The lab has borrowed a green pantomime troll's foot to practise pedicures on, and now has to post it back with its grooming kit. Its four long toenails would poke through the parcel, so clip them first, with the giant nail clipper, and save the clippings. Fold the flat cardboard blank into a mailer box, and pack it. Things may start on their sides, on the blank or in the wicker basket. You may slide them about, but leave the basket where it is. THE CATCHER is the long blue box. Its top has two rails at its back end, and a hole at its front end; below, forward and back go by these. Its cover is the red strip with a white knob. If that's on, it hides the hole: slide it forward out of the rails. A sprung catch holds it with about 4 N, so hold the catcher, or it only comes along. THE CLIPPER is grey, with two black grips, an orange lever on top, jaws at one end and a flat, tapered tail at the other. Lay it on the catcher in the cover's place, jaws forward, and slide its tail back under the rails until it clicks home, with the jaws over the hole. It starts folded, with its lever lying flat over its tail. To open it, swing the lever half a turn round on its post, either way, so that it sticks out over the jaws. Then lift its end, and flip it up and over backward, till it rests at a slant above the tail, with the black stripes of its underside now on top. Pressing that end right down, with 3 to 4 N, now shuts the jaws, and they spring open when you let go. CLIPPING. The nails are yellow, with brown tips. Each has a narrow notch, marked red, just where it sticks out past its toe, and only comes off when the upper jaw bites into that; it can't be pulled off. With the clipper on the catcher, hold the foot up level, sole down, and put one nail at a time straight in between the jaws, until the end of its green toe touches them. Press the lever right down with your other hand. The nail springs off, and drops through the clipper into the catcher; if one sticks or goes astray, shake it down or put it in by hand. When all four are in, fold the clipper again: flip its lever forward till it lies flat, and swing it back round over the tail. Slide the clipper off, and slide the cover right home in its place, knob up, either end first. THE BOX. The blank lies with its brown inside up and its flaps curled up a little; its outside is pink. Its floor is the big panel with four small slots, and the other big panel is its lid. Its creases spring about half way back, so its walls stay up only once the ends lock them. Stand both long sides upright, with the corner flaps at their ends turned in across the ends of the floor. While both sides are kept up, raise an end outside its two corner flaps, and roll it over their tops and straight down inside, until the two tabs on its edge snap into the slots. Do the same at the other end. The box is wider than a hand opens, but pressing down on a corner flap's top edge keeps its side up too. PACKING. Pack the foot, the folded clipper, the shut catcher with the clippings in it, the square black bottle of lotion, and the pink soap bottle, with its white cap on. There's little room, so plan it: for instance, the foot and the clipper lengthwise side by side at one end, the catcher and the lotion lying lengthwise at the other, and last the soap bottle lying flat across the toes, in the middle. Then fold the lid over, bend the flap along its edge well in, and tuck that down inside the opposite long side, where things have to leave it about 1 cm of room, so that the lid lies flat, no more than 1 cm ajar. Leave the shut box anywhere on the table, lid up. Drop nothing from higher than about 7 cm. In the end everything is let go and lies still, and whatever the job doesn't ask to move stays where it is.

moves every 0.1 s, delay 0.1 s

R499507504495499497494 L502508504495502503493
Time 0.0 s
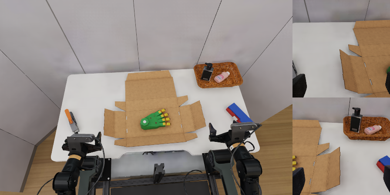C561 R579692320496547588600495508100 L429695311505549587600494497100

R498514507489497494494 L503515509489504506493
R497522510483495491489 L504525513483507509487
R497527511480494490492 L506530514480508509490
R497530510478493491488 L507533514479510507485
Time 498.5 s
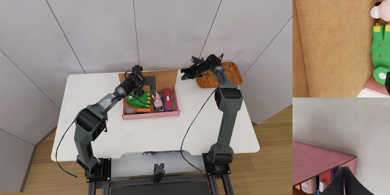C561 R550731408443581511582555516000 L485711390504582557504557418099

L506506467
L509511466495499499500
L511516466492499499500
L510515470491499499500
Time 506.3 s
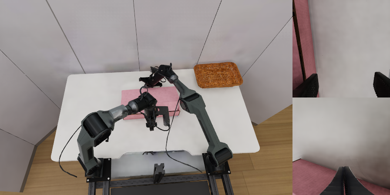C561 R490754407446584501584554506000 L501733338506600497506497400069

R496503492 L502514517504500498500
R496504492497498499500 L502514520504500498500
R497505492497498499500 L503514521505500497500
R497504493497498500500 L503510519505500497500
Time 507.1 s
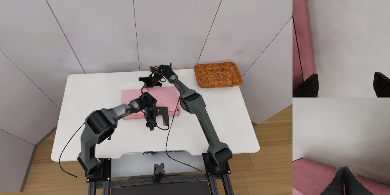C561 R490753407446584501584554507000 L501739340506600496506496400069

R500505503 L503496505505500498500
R502504502 L503494500504500498500
R503504500 L503493497504500497500
R503504499 L503493498504500498500
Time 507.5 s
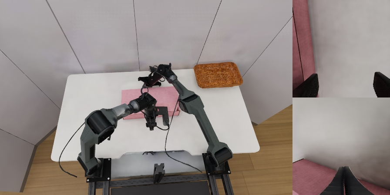C561 R489754408445584500584554508000 L501739340506600497507496400069

R503503500 L503493497504500498500
R503503500 L503492497504500498500
R503503500 L502492496503500498500
R503503500 L503492496503500498500
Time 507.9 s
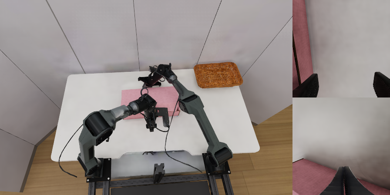C561 R489754408445584500584554508000 L501737338507600497507497400069

R503503500 L503492496503501499500
R502502500 L502492496503501499500
R501500500 L501494498503500499500
L501495500503500499500
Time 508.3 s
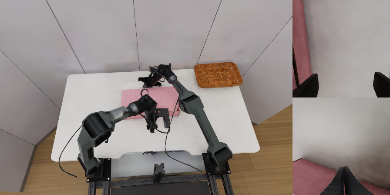C561 R489755407446584500584554507000 L502735337508600498507498400069

L500497501
L500497502
L500497502
L501497502
L501497502
L500497502
L500497502
L501497502
L501497502
L501497502
L501497502
L501497502
L500498502
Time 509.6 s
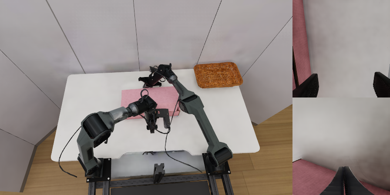C561 R489755408446584500584554507000 L502735336508600499507498400069

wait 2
L501499501
L502499501
L502499501
L502500501
L502500501
L501500501
L501500502
L501500501
R500500500501500500500 L501496509503500499500
L501492517506499500500
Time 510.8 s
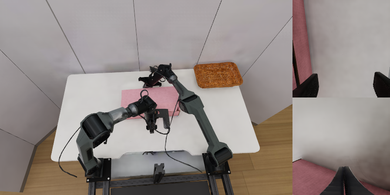C561 R490755407446584499584554507000 L501735336507600500507499400069

R499500502 L501483528510499500500
R498501504 L501475536513499499500
R498502504 L500479529510499499500
R497501504502500501500 L499485530512499500500
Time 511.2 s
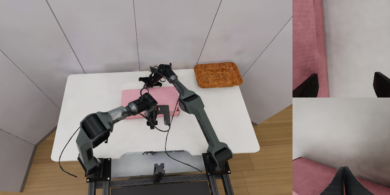C561 R490754407446584499584554507000 L502730344508599510506510401069

R497503503 L498491534516499501500
R497503503502499501500 L498497537519499501500
R497504503 L500501539522499500500
R497504503 L501507530518500499495
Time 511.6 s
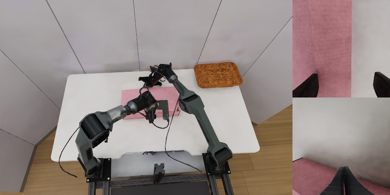C561 R490754408446584500584554507000 L500728354505596527507526404069

R497504501 L502511523513500499495
R498504499 L502510515507501500500
R498504497 L502509509503500500500
R498504497 L502508506
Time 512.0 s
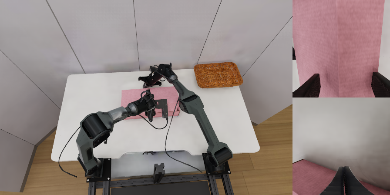C561 R489754408446584500584554508000 L500730361505592540507540408064

R497502498 L501508506
R497500499501500501500 L501507506
R496502499 L501506505
R494503497 L501507506505501500493
